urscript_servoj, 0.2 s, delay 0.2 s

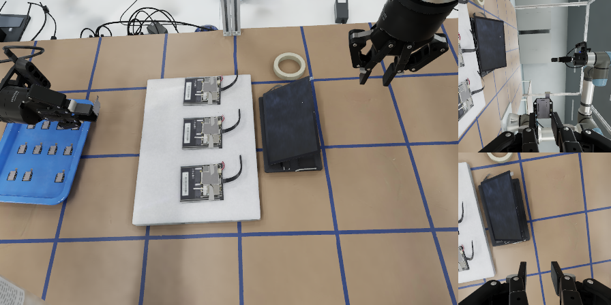R joints 90 -89 85 -88 -91 10, 512 -250 358, 0 -2 -100, -17 -99 2, 34. L joints -59 -118 -85 -151 40 86, 517 292 280, -14 -99 -6, -3 -5 100, 24. Camera 188 -11 778, 42 4 -91, -2 -100 -5
servoj([1.5687, -1.5479, 1.4819, -1.5344, -1.5927, 0.1715]) # right
rq_move(155) # right
servoj([-1.0235, -2.0641, -1.4884, -2.6341, 0.6987, 1.5050]) # left
rq_move(186) # left

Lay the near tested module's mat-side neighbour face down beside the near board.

servoj([-1.0293, -2.0811, -1.4517, -2.7464, 0.6454, 1.5611]) # left
rq_move(254) # left
